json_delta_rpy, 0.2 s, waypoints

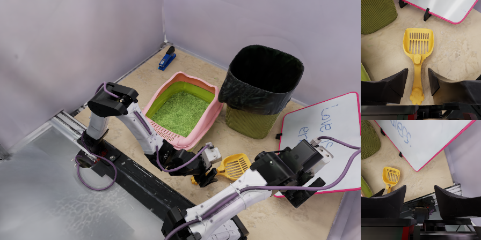R 187 -377 216, 60 -22 -77, -35 -94 0, 79. L 182 -141 39, 73 -53 -43, -58 -81 0, 59. Camera -272 -337 938, 50 39 -78, 61 -79 0

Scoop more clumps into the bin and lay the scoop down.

{"right": {"position": {"x": 0.2, "y": -0.8, "z": 0.7}, "rotation": {"roll": -0.1, "pitch": -0.1, "yaw": 0.1}}, "left": {"position": {"x": -1.2, "y": 2.2, "z": 33.0}, "rotation": {"roll": 0.3, "pitch": 0.1, "yaw": -0.2}, "grip": 0.67}}
